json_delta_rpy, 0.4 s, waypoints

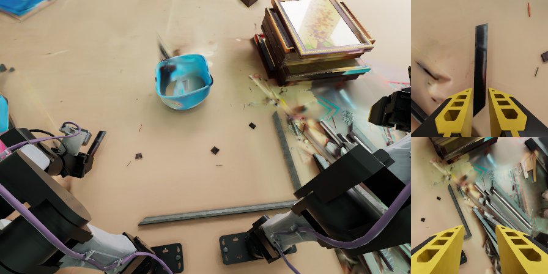R 189 -444 283, 41 -18 -89, -42 -91 -1, 45. L 308 326 51, 46 -9 -88, -35 -93 -8, 21. Camera -18 -7 687, 48 -7 -87, -15 -99 0

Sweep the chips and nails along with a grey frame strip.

{"right": {"position": {"x": 0.1, "y": 0.4, "z": 0.4}, "rotation": {"roll": 0.1, "pitch": -0.2, "yaw": 0.3}}, "left": {"position": {"x": -38.1, "y": -40.8, "z": 13.4}, "rotation": {"roll": 1.4, "pitch": 0.0, "yaw": 21.3}, "grip": 0.00}}
